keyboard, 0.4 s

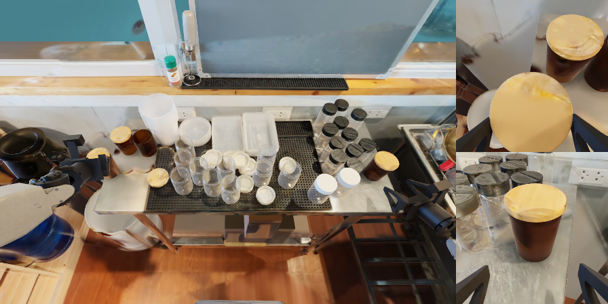R 540 653 314, -27 31 91, 96 -1 29, 82. L -426 615 387, -10 63 77, 99 0 13, 71. Base. Head 0 55. Camera 721, 0 82 57, 100 0 0

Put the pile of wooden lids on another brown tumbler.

L> f9 w1 x41
